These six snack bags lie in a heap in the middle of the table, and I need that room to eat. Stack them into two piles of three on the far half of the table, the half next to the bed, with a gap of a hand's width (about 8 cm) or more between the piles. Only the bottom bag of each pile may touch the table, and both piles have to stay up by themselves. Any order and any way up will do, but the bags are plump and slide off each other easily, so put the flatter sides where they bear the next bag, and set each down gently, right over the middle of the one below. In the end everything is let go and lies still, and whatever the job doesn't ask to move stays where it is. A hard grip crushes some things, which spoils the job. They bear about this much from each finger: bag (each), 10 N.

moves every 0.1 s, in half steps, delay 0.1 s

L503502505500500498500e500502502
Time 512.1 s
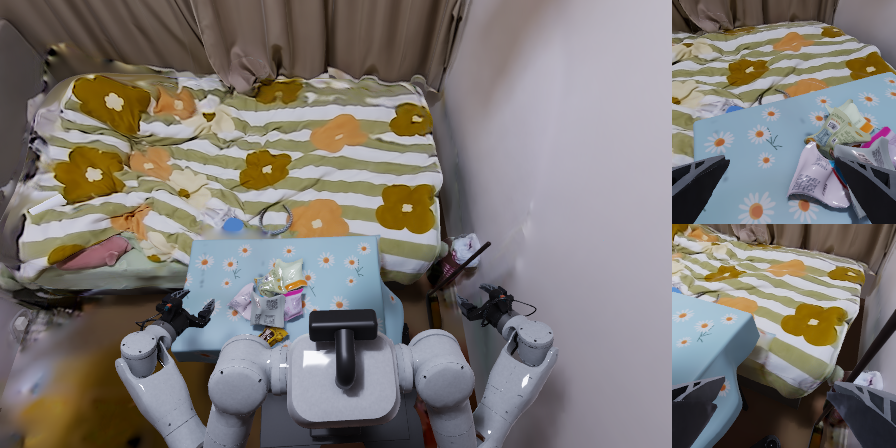C562 R605787345467558574592502539079e580763237 L402788341529558576594499465079e432762231

L512504519502502492500e495508511
L526508539504502482500e489514522
L541512556506504475500e485520533
L556516570504506470500e480524545
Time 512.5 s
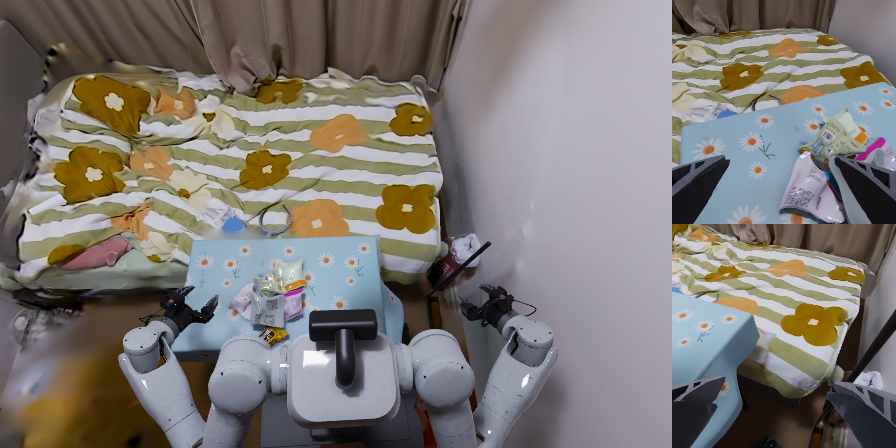C562 R605787345467558574592502539079e580763237 L407790348536553577593490464079e430764235

L568518580503508466500e476526554
L581520587500512461500e471528565
L591526589494514460500e468526573
L597528591490514461500e466522579
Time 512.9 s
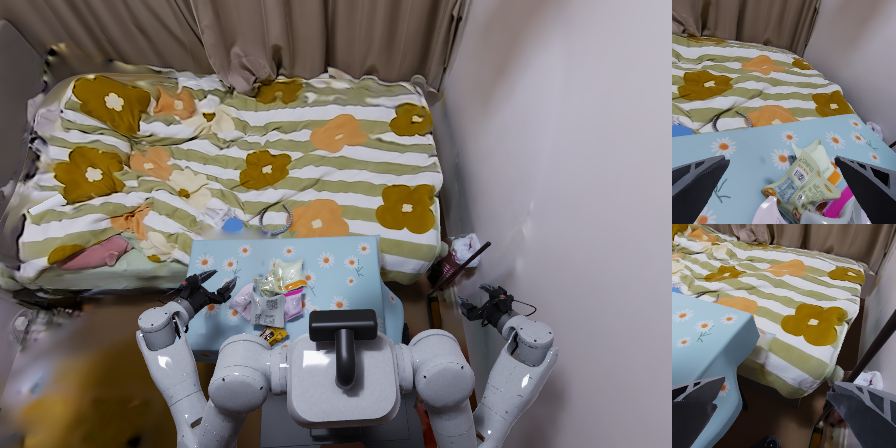C562 R605787345467558574592502539079e580763237 L422794365553541574584466458079e425769247

L602532584485516464500e465516585
L605538574480518469500e465510586
L601544563475520474500e464504588
L591550551469520481500e464496590
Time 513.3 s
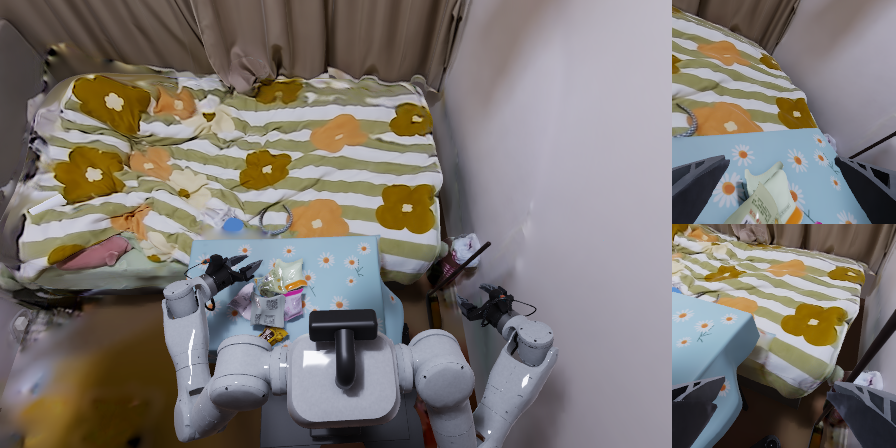C562 R605787345467558574592502539079e580763237 L442801379570536562568442456079e418771263

L575556539466518488500e465488586
L558560525464516494500e468482581
L538564514465514501500e470478573
L517564506464510504500e471472567
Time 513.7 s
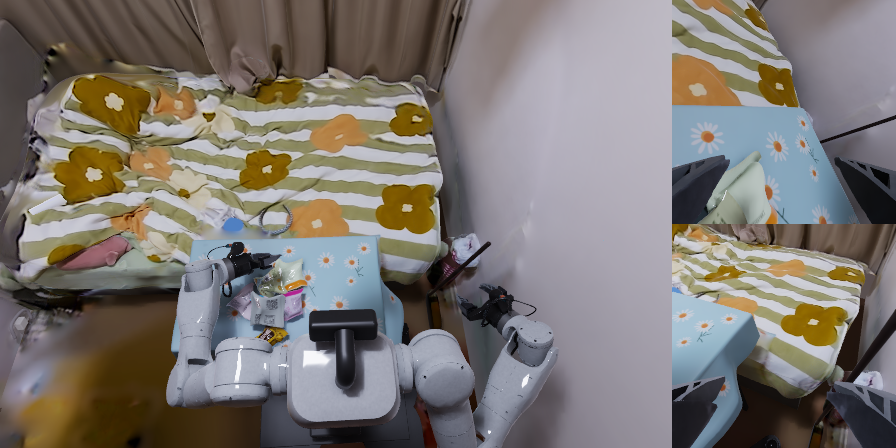C562 R605787345467558574592502539079e580763237 L454813385578545543560428465079e411768279

L498562502465506509500e473470560
L482560496469504512500e474470552
L473552492473502512500e478470544
L467542491477500513500e482474535
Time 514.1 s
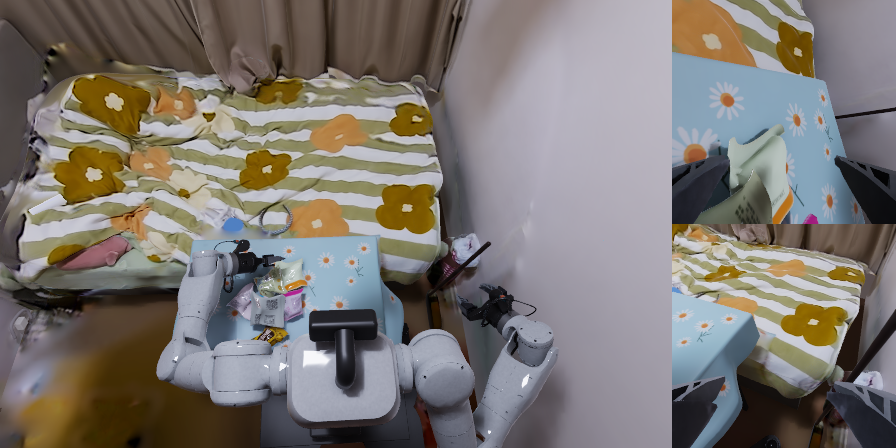C562 R605787345467558574592502539079e580763237 L452825384576558529564426480079e407762289

L467532493481500512500e486478528
L470522496486500509500e491482523
L480514498491498504500e495490513
L492506500e497496505
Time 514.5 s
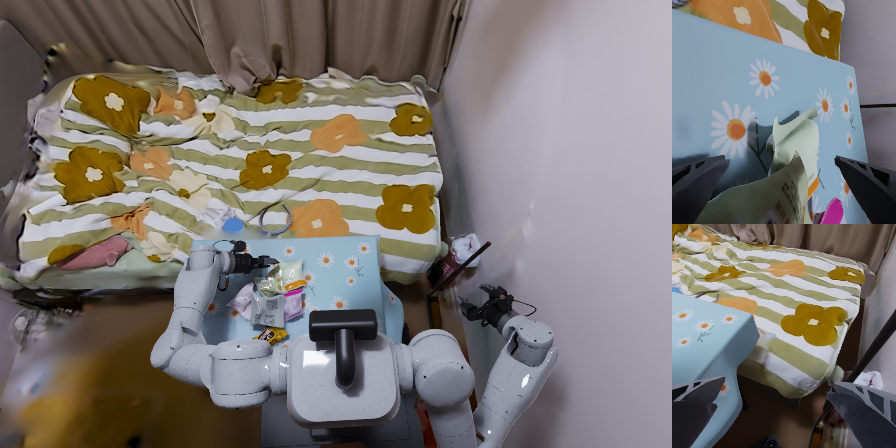C562 R605787345467558574592502539079e580763237 L447830383572565523569428489079e404759294

hold
hold
hold
hold
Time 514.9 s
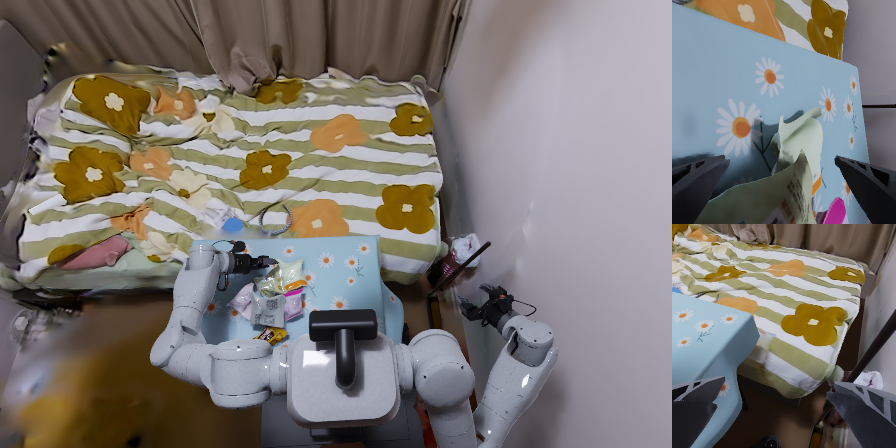C562 R605787345467558574592502539079e580763237 L447830383572566523569428489079e404759294

L505504503502500500495
L513510505502500502495
L520514504502500502494
L520512504502500500494e498494510
L516510503502500500494e494488511
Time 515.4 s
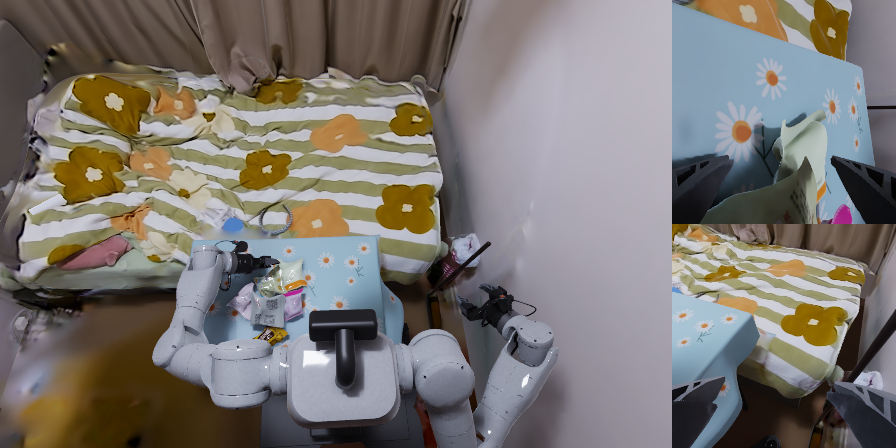C562 R605787345467558574592502539079e580763237 L449832384571566525569429489071e405759295

L510512500500502502494
L510508502500502500494
L509506504500500500494
L509506504500500500494
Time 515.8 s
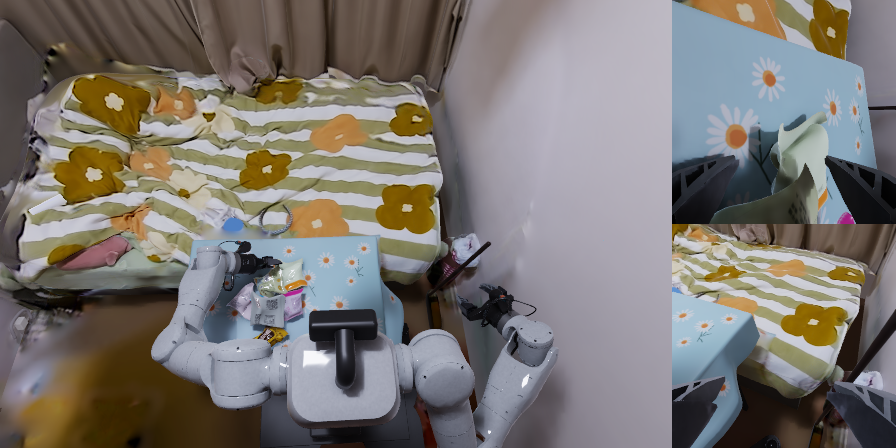C562 R605787345467558574592502539079e580763237 L451834384571567524570430488062e404758296

L512506503500500500494e494490511
L510506502502500500494e491486512
L504508499502502502494
L508506500500502500494
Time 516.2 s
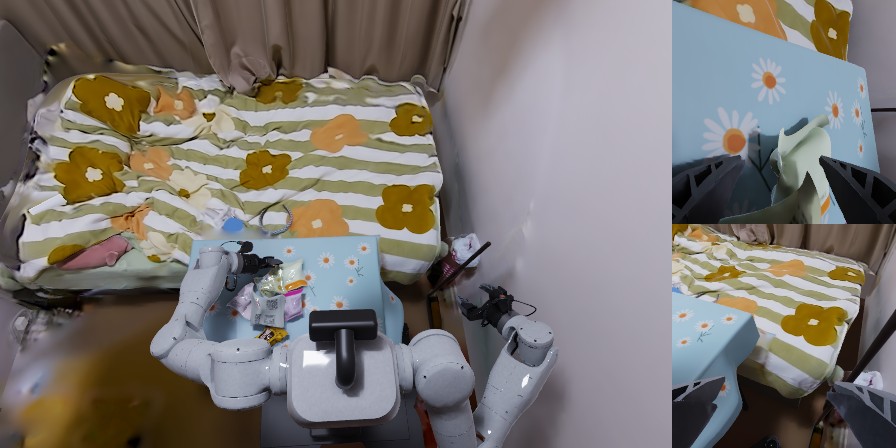C562 R605787345467558574592502539079e580763237 L452835385570567525570430488054e404757298

L509504504500502500494
L510506502500500500494
L510506502500500500494
L510506502500500498494e495490511
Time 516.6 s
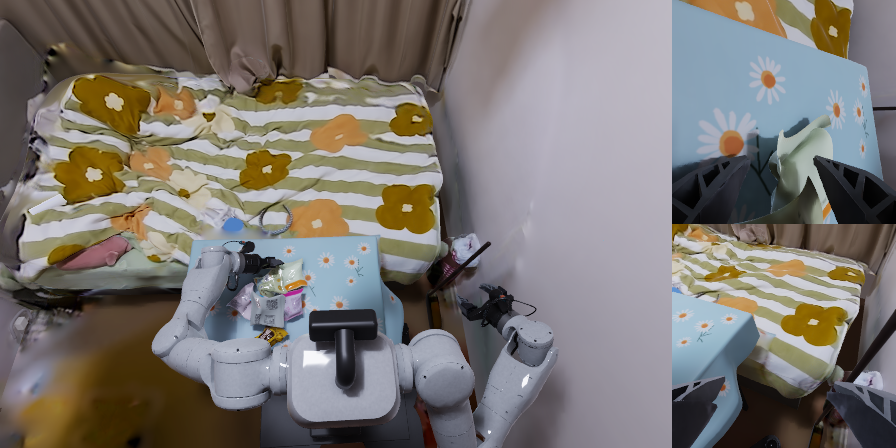C562 R605787345467558574592502539079e580763237 L453836385570567524571430488045e404757299

L509506504e495486513
L502510500
L504508501
L506504501
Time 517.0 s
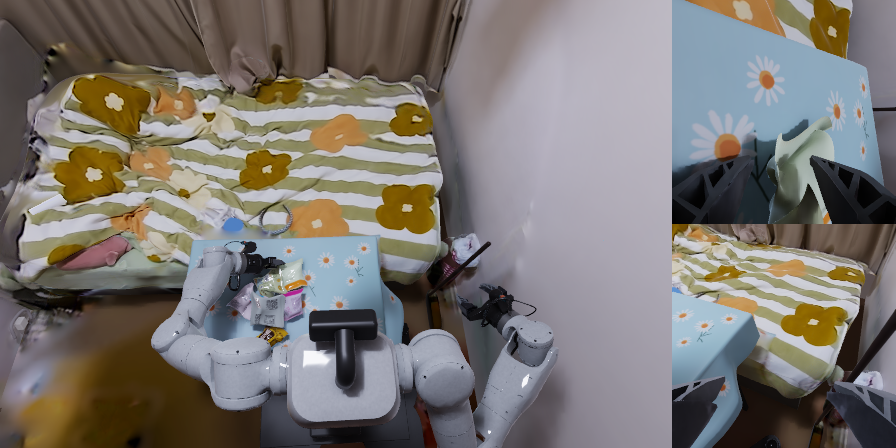C562 R605787345467558574592502539079e580763237 L455837386571566525570430488042e404756300

L504502499500500500495
L502500500500500500495
L504500501500500500494
L504500501500500500494
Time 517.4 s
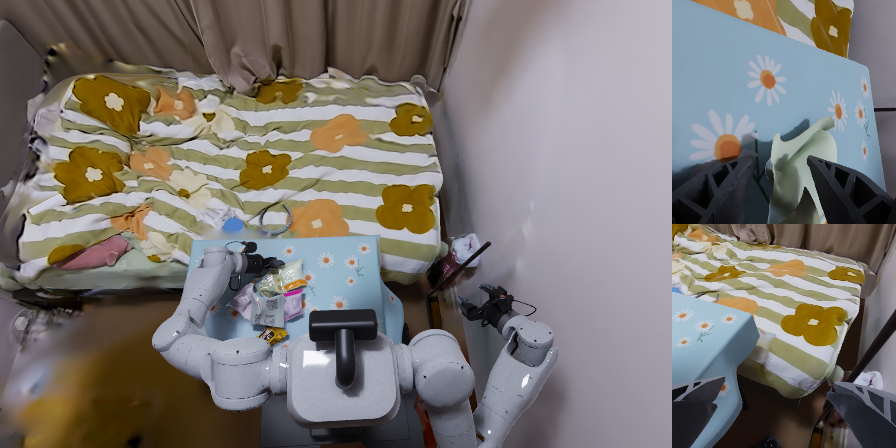C562 R605787345467558574592502539079e580763237 L455838386570567525570430488036e405756300

L504498499500502500494
L502498498500502500494
L502500500500500500494
L500500500500500500494
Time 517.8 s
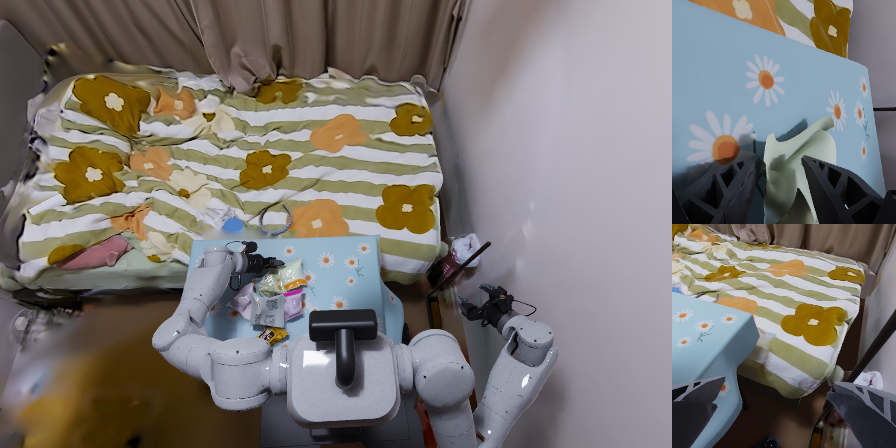C562 R605787345467558574592502539079e580763237 L455838386571566524570430488027e405756301

L500500500500500500494
L500500500500500500494
L500500500500500500494
L500500500500500500494
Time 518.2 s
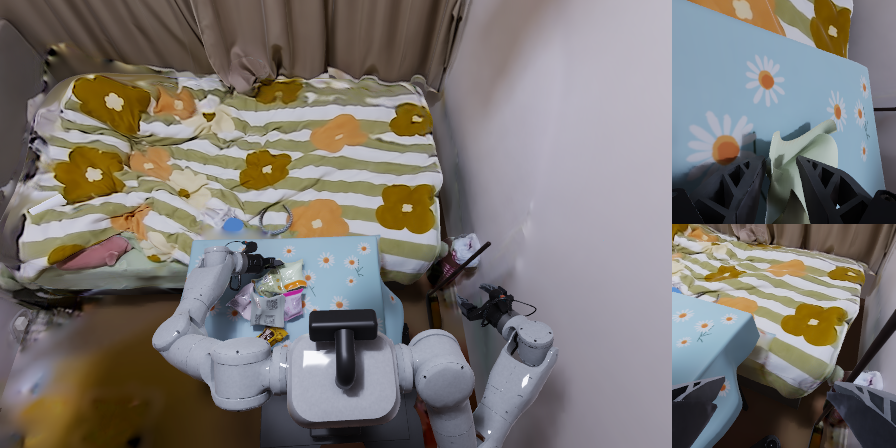C562 R605787345467558574592502539079e580763237 L455838386571566524570430488020e405756301

L500500500500500500494
L500500500500500500494
L500500500500500500495
hold
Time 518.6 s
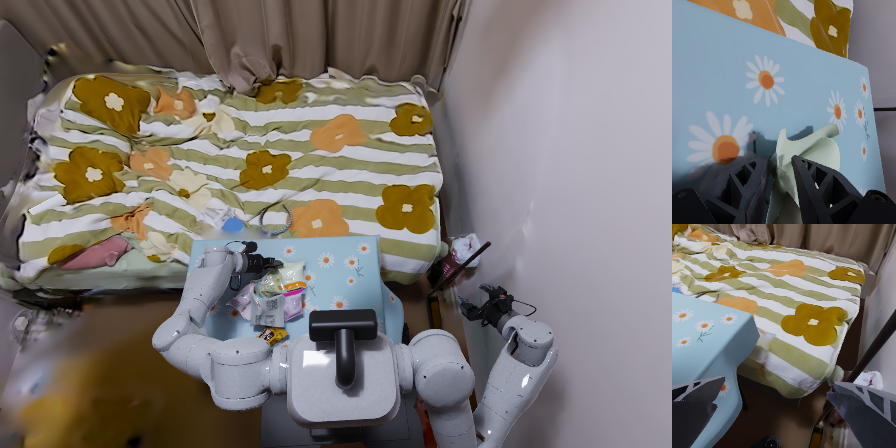C562 R605787345467558574592502539079e580763237 L455838386571566524570430488013e405756301

hold
hold
hold
L500500500500500500495
L500500500500500500495
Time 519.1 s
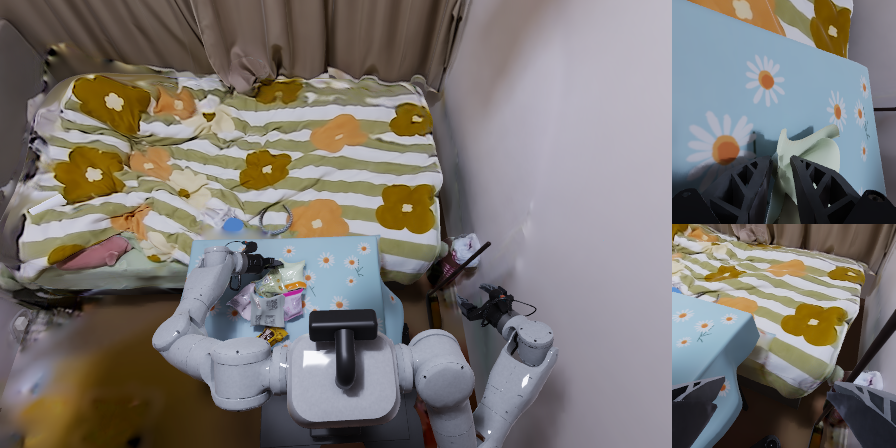C562 R605787345467558574592502539079e580763237 L455838386571566524570430488011e405756301

L500500500500500500495
L500500500500500500495
L500500500500500500495
L500500500500500500495
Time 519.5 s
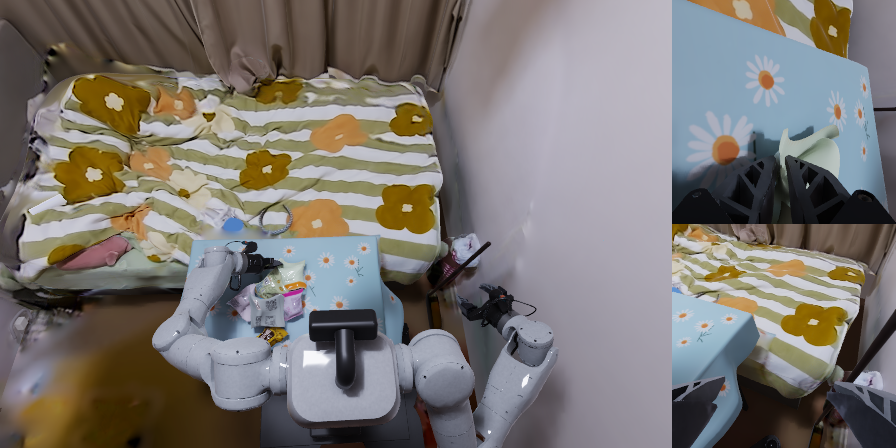C562 R605787345467558574592502539079e580763237 L455838386571566524570430488004e405756301

hold
hold
hold
L500500500500500500507
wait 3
L511500505
L523500509
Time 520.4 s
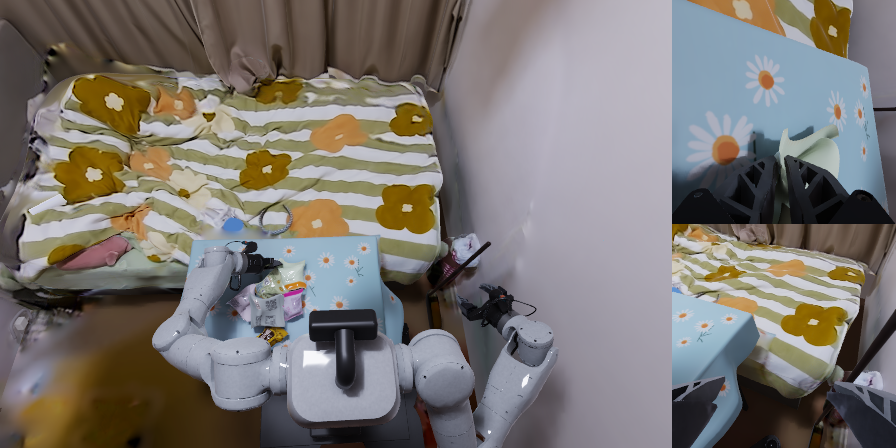C562 R605787345467558574592502539079e580763237 L455838386571567524570430488004e405757301

L530498513
L528498512
L528496512
L528498512e502494517
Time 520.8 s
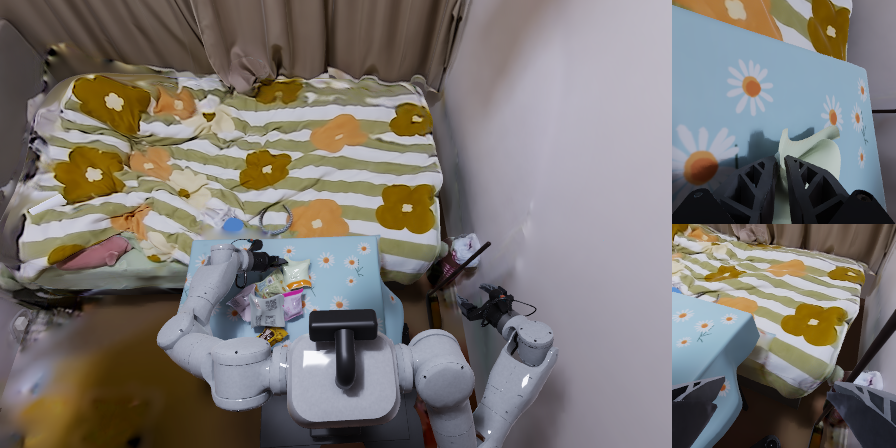C562 R605787345467558574592502539079e580763237 L461838388570567524570430488004e407758303

L528498512e502492519
L524500511
L526498512
L528498512
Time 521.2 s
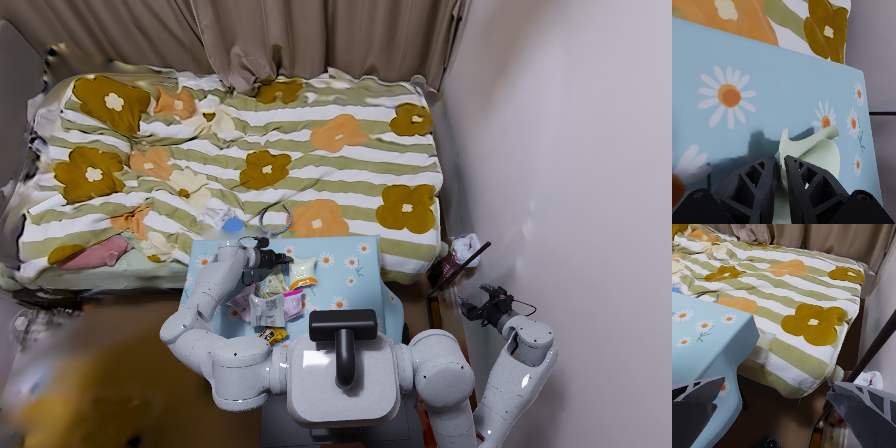C562 R605787345467558574592502539079e580763237 L467837391571567524570430488004e409758305

L528498512
L528498514
L528498514e506494518
L526498514e506492520
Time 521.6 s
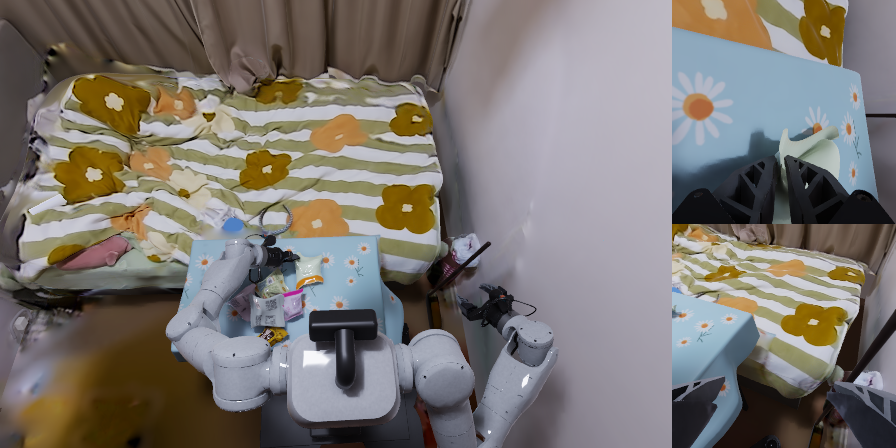C562 R605787345467558574592502539079e580763237 L473837393571566524570429488004e411759307

L524500511
L515500507
L519498508
L522500511
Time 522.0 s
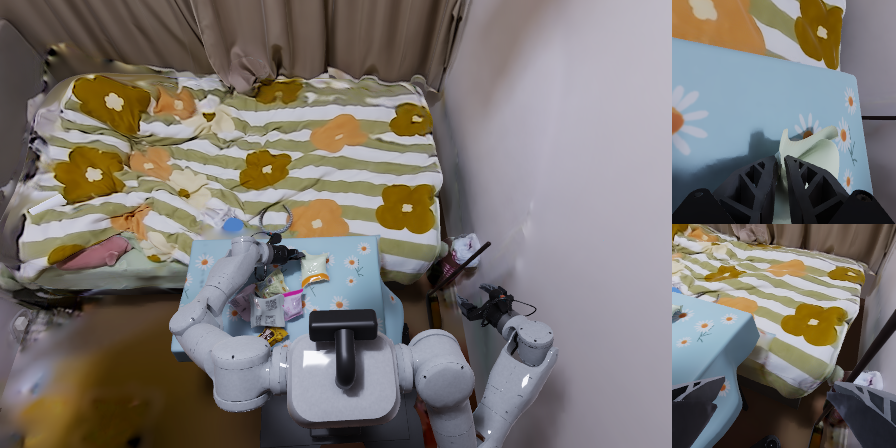C562 R605787345467558574592502539079e580763237 L476837394571567524570430488004e413758310

L530498513
L526498512e509496516
L526498512e506494518
L523500505500484502500
